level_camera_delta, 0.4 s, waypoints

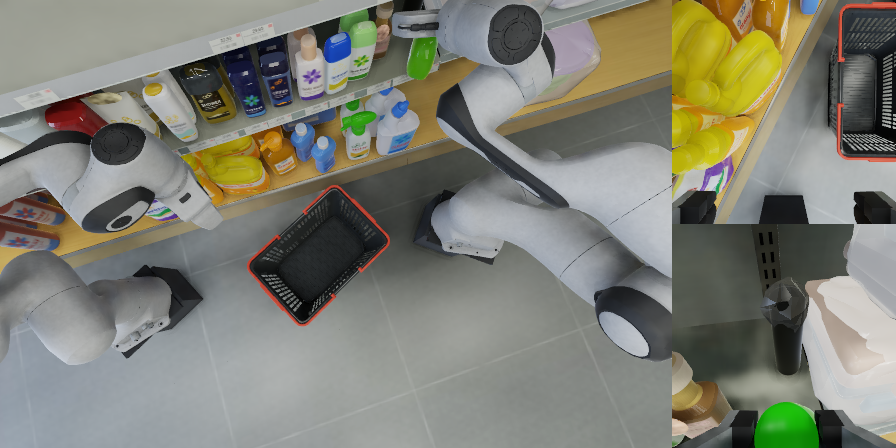R 197 601 520, -12 70 70, 99 5 12, 31. L -311 752 202, -1 100 -1, 70 0 -72, 78. Camera 1062, 0 98 18, 100 0 0

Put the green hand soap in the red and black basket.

R484491425476500495489
